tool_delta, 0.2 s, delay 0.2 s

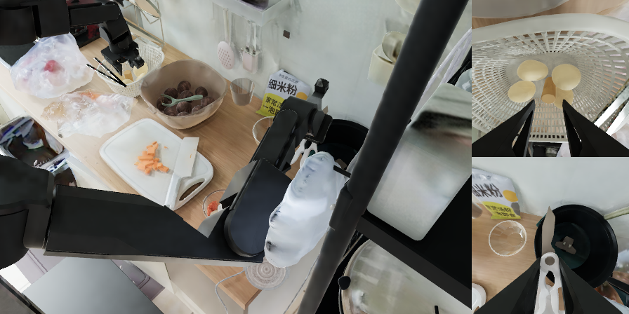R 193 751 689, 35 83 44, 85 -8 -52, 30. L -366 866 1077, -2 99 12, -67 7 -74, 45. Camera 940, 0 78 63, 100 0 0

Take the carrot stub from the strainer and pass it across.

R527540506490504520483 L503500500501501500501
